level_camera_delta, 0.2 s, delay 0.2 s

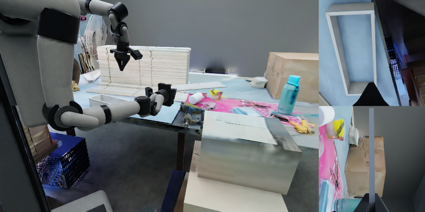R 74 272 845, 58 0 82, -3 -100 2, 4. L -187 179 902, -15 98 9, -56 -1 -83, 0. Camera 440, 0 39 92, 100 0 0

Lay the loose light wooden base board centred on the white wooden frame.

R246570558493439505496 L500500500
